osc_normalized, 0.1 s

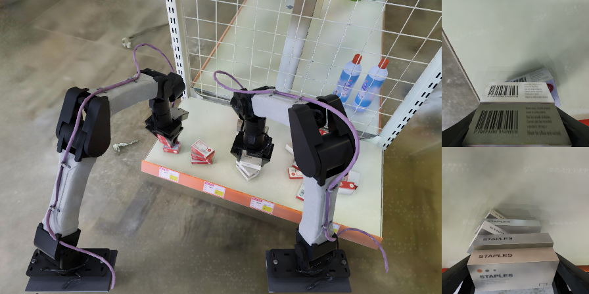R 298 -177 61, -7 -3 -100, -30 -95 5, 67. L 395 103 43, -4 2 -100, -53 -85 1, 52. Camera -196 -80 789, 60 0 -80, 0 -100 0

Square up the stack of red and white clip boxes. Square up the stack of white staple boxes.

[-0.004, -0.001, 0.009, -0.004, 0.004, -0.021, -0.38, -0.004, 0.000, 0.009, 0.003, 0.005, 0.026, -0.05]
